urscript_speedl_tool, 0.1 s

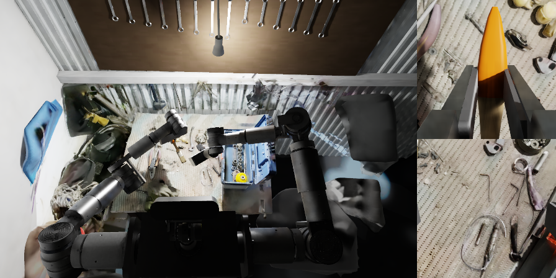R -33 1122 621, -23 88 42, 84 -4 54, 80. L -189 1170 736, -9 98 16, 87 0 49, 14. Camera 1319, 0 84 54, 100 -1 0

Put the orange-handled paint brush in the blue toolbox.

speedl(in_tool([0.105, -0.148, 0.100, 0.02, 0.28, 0.06]), a=5) # right
rq_move(0) # right
speedl(in_tool([0.000, 0.000, 0.000, 0.00, 0.00, 0.00]), a=5) # left
rq_move(255) # left
